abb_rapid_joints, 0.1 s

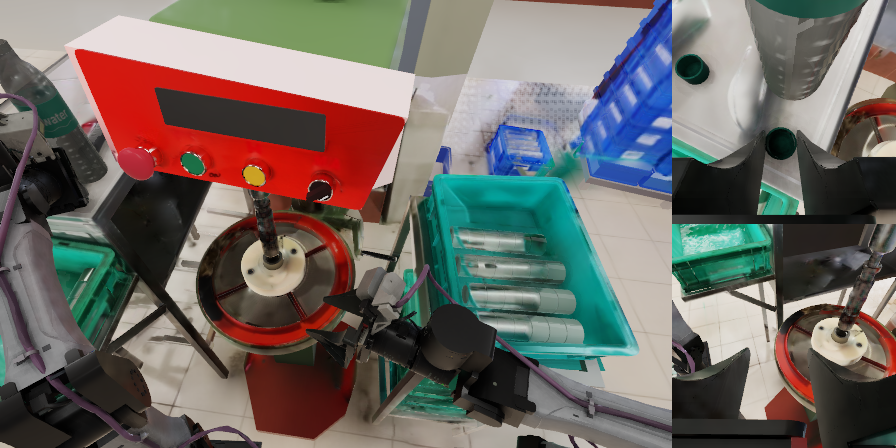R joints 67 71 56 14 1 0, 172 83 319, 41 91 -1, 91 -41 0, 55. L joints 38 93 108 -43 15 7, 379 553 357, 83 32 -45, 37 -93 1, 29. Camera -48 70 805, 64 -1 -77, 2 -100 3
T_ROB_R: MoveAbsJ [66.9,70.9,55.8,14.1,1.2,0.2], vmax, fine, tool0;
T_ROB_R: g_MoveTo 55.3;
T_ROB_L: MoveAbsJ [38.0,93.0,108.2,-43.1,14.8,6.8], vmax, fine, tool0;
T_ROB_L: g_MoveTo 29.0;

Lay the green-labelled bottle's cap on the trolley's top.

T_ROB_R: g_MoveTo 56.4;
T_ROB_L: MoveAbsJ [37.8,91.2,104.9,-40.8,14.1,6.8], vmax, fine, tool0;
T_ROB_L: g_MoveTo 0.0;
